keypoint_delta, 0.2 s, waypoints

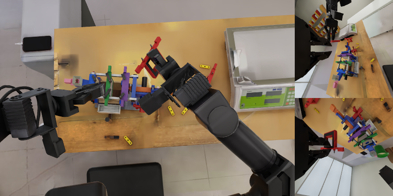R 15 797 315, -37 66 66, -51 -73 45, 13. L -147 743 190, 55 69 46, -83 51 23, 20. Camera 1113, 0 98 21, 100 0 0

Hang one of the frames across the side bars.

R483500494484482510498499496 L500500500497503501504498499
